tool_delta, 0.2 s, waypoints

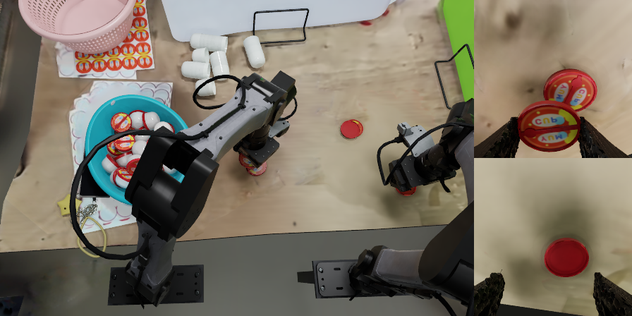R 388 755 213, -1 100 1, 96 0 26, 72. L 26 768 270, -6 99 -10, 71 -3 -70, 48. Camera 815, -1 94 33, 100 1 0

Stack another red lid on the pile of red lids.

R496515514498500495501 L510512493502512496488
